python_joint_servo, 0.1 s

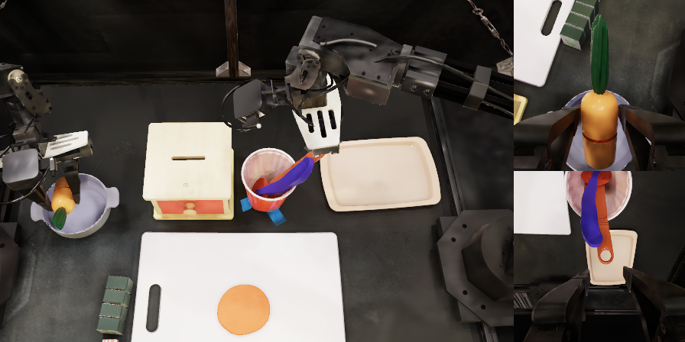R joints -26 6 -2 -2 93 -29, 157 -144 215, -1 -13 -99, 100 8 -2, 39. L joints 49 -10 41 -26 80 133, 95 272 118, -52 -14 -84, -27 96 0, 35. Camera -219 -29 866, 44 -2 -90, -2 -100 2
right.servo_j([-0.445, 0.107, -0.039, -0.030, 1.624, -0.507])
right.gripper.move(0.039)
left.servo_j([0.850, -0.175, 0.714, -0.453, 1.388, 2.318])
left.gripper.move(0.035)

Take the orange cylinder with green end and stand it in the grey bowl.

right.servo_j([-0.445, 0.108, -0.033, -0.032, 1.617, -0.512])
right.gripper.move(0.038)
left.servo_j([0.850, -0.174, 0.715, -0.453, 1.388, 2.318])
left.gripper.move(0.021)
